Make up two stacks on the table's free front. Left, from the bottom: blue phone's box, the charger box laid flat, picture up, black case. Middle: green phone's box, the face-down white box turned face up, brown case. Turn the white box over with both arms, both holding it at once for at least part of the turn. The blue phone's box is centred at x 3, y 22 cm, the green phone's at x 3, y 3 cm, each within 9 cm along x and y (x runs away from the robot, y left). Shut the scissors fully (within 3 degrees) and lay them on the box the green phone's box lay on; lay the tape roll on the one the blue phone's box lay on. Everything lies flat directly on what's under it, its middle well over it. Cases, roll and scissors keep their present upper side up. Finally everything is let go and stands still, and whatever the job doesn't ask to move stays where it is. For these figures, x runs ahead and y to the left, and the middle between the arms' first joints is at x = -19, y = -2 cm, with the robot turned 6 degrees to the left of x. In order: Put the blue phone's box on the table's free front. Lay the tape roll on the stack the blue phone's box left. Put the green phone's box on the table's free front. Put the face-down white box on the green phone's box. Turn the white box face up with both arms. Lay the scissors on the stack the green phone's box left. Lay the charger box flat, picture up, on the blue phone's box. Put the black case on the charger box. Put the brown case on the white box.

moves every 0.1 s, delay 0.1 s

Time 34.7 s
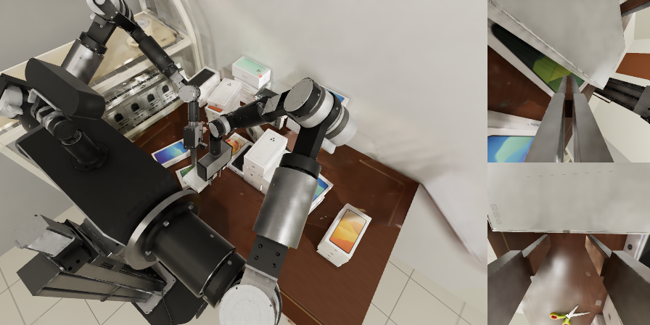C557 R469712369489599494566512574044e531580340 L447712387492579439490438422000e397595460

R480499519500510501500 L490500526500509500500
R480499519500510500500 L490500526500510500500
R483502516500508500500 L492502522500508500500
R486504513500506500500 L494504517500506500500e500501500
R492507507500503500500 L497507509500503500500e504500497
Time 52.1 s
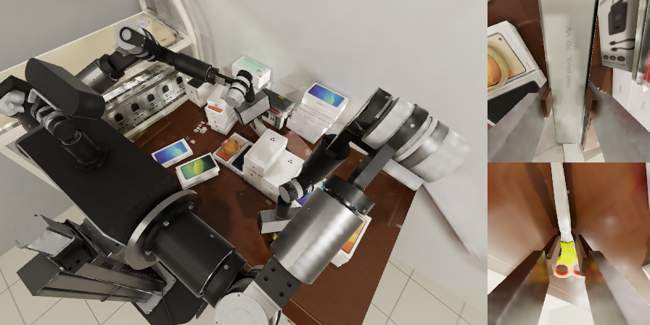C557 R531718311498599485599504513019e556565313 L518696430521597513583475550028e421608436

R499476502497500505490 L498469495e495469491
R499487502498501503490 L499483498
R499497502 L500495500
Le499496499
hold
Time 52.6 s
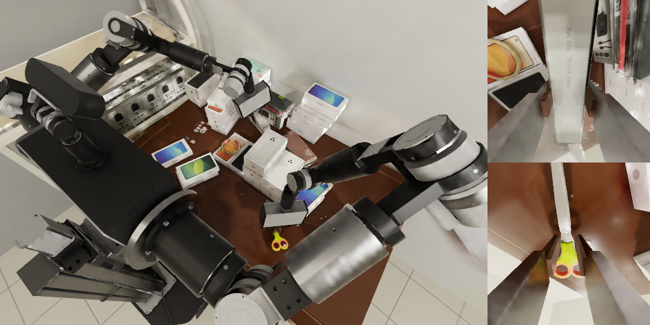C557 R531712312494598482599509513018e568564301 L517688429522597513583475550028e419599434

hold
hold
L495483503499501499490
L491467506498501498490
L485450506494501495490e470452513
L479440504490501493490e458442517
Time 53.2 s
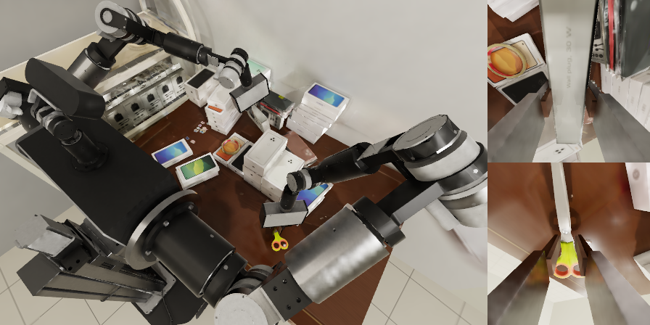C557 R531712312494598482599509513018e568564301 L513676429525596508583474550028e412590439

L470438505488499495490
L463443501485497497490
R495484507497491501490 L454453498483494502490e454463516
R489469513493482503490 L446462496482491506490e456463508
R483456523491475505490 L440475494482487510490
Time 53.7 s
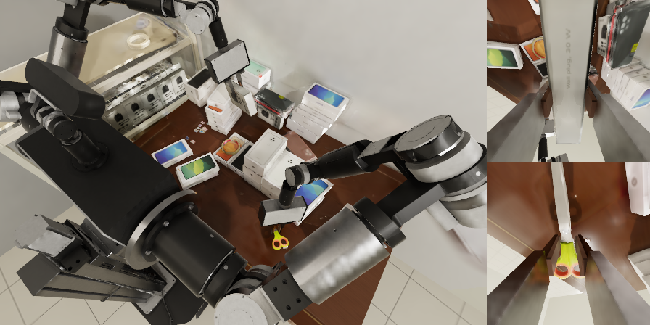C557 R529706314495597475596512525018e566563302 L491649429526595482578491562028e389569449

R480447529490469506490 L436487491481485513490
R478448537492466506490 L436500489482484515490e464478503
R477452542494464507490 L436509488483482516490e467475495
R476459548497463507490 L438518488485481517490
R476464553499463506490 L440525487486481517490
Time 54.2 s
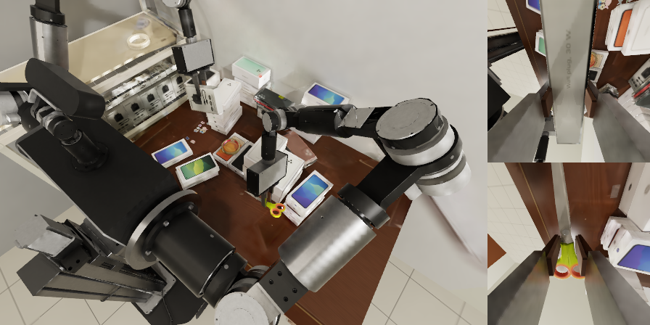C557 R518679334506592461559528576018e558562310 L456651422509590456550534580028e370559452

R477472557502463505490 L444532486487480515490e479486494
R477479561504463505490 L447537485488480514490e487483486
R479487564505463503490e461502527 L452543485491481513490
R480493566506464502490e459501525 L456548484492481512490
R483499566505466499490 L461552484492481510490e507503500
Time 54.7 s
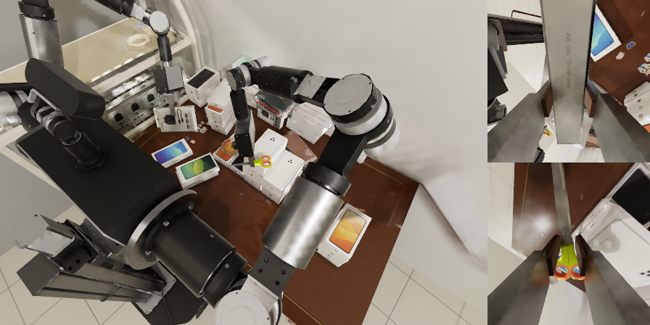C557 R507669367522595478494524597018e541566326 L429672414506581441508558581028e362557453

R484505566503466498490 L466555484493482508490e516507499
R486512564498467497490 L473551488496486506505
R488517562494468496490e454532535 L480545490497490504500
R493527549487473497490e454542536 L490536494498495502508e522519507
R500533537482478497490 L496531497e526517502
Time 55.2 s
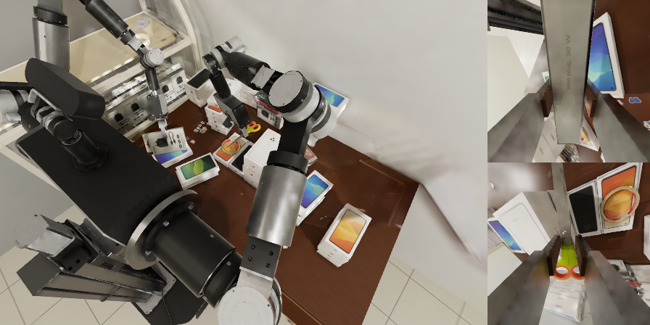C557 R502676400536592488441533574018e524580342 L417697408513577437486564575028e368564458

R505550517489488498490 L499523500
R507565500497498501490e509543515 L499515500
R511559494 L499513504500500500514
R509552494 L498513507500500500506
R506542495 L499513505500500500511e509509502
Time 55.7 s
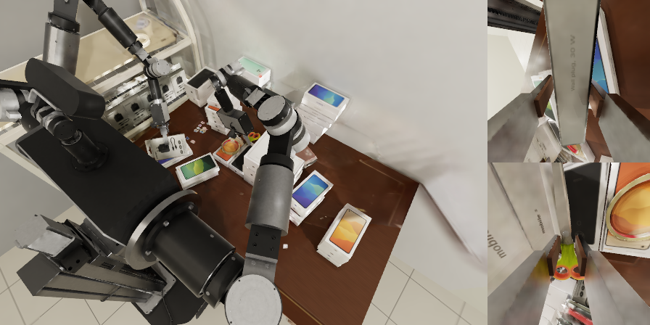C557 R506704403539591483435540565018e521603352 L417707409513577437485564575038e375571460

R504535496 L500514501500500500511e512510500
R502524498 L499513502500499501516
R500515499 L498511504500499501512
R500507500500500500515 L498506509
R500502500500500500515 L497502514
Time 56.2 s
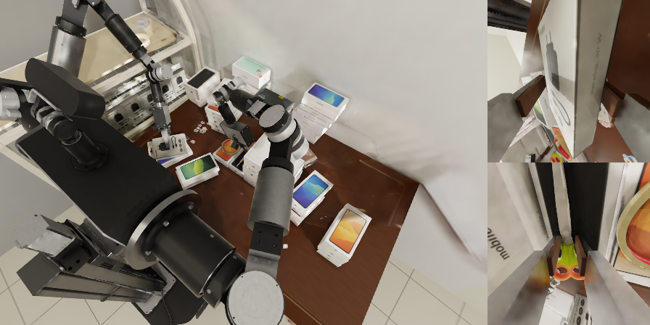C557 R507715402539591483435540564025e522610354 L416712412513577437484564575059e377575462

R500500500500500500507 L497500516
Re504506501 L497500515
Re504506501 L499500509e503500498
L500500502e505499496
hold
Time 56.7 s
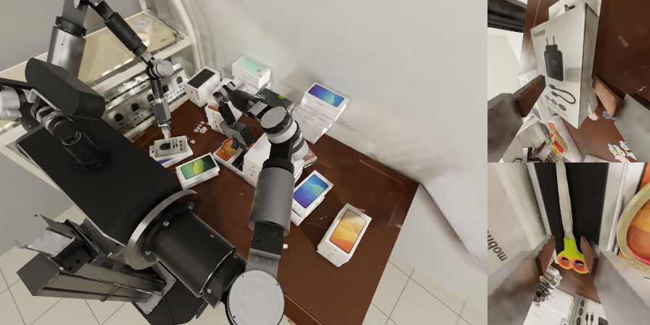C557 R507716402539591483435540565031e523612354 L415712417513577437484564575059e376575463

hold
hold
hold
hold
hold
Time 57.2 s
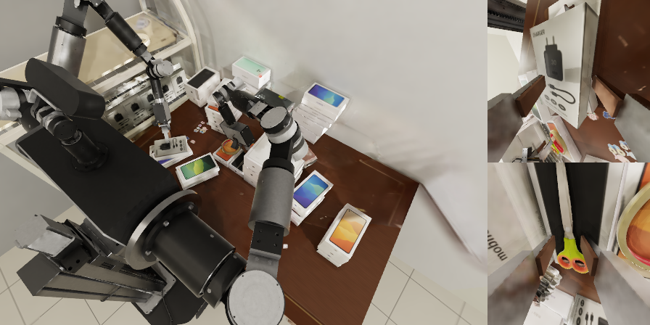C557 R507715402539591483435540564031e523611354 L415712417513577437484564575059e376574462

R496489502 L500488506500501500500
R491478505 L500477512
R493466513504497507500 L509467519498505499495
R496458519508495512500 L518461522497510498495
R508451527511496517508 L527458525499512497490e507490486
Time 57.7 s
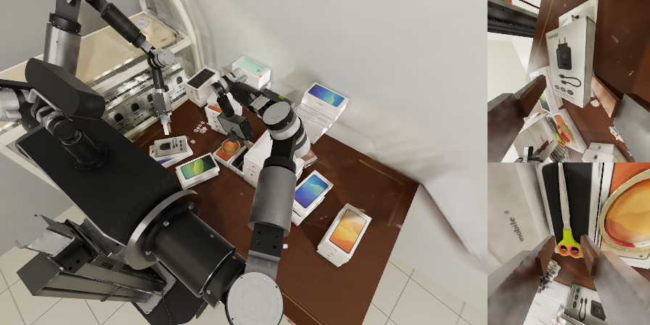C557 R504702407531595490429530564031e530604350 L418699424508575434492567574056e375569459

R516449534514495521508e548459472 L532455527500514496491e512493486
R533459537517496521508e554468467 L539458528503513495489
R547471539518498520506 L543463528507512494491
R554486537518500519508 L547468528511510493488
R558497534519502518506e558515468 L551472528514509492490
